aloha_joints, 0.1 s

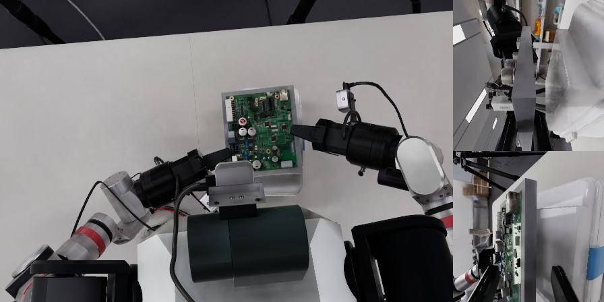R joints 7 -39 0 -113 87 -55 90, 259 -168 204, 36 78 -51, -3 -54 -84, 56. L joints -17 27 -43 -71 161 55 -31, 236 1 176, 32 -94 10, -2 -11 -99, 16. Camera 85 14 1212, 15 -1 -99, -10 -100 0
[-0.289, 0.478, -0.753, -1.231, 2.802, 0.955, -0.545, 0.18, 0.116, -0.681, 0.003, -1.980, 1.517, -0.952, 1.577, 0.64]

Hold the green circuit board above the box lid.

[-0.290, 0.476, -0.753, -1.233, 2.802, 0.957, -0.546, 0.00, 0.116, -0.681, 0.003, -1.980, 1.517, -0.952, 1.577, 0.65]
